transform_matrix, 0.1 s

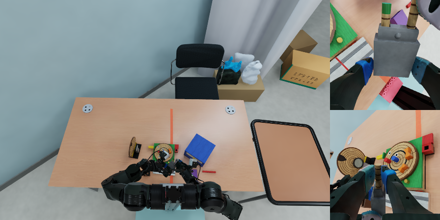R 228 -41 175, 84 44 -32, 10 -70 -70, 7. L 191 5 133, 9 -70 -71, -61 -60 51, 47. Camera -84 30 1320, 51 1 -86, 1 -100 0
right matrix: 0.536 0.103 0.838 0.228 -0.556 -0.704 0.442 -0.041 0.635 -0.703 -0.320 0.175; gripper: 0.007
left matrix: 0.784 -0.614 0.092 0.191 -0.391 -0.603 -0.695 0.005 0.482 0.509 -0.713 0.133; gripper: 0.047

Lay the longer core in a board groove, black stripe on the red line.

right matrix: 0.536 0.102 0.838 0.234 -0.557 -0.704 0.442 -0.045 0.635 -0.703 -0.320 0.179; gripper: 0.000
left matrix: 0.783 -0.615 0.091 0.191 -0.393 -0.604 -0.693 0.005 0.482 0.507 -0.715 0.133; gripper: 0.003
